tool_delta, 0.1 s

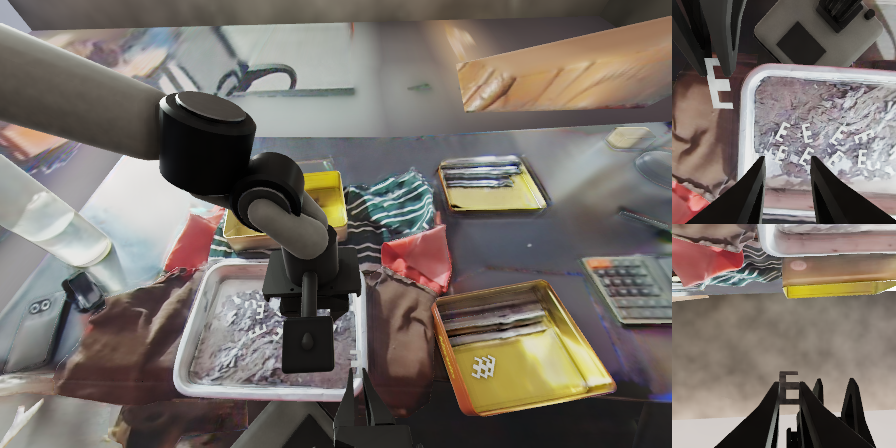R 16 371 36, -3 41 91, -100 -3 -2, 12. L -32 352 105, 1 95 -30, -100 0 -4, 29. Base. Camera 590, -2 81 58, 100 3 0

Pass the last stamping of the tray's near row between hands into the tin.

R500475501503504501493 L495501495500500500501 B500500500
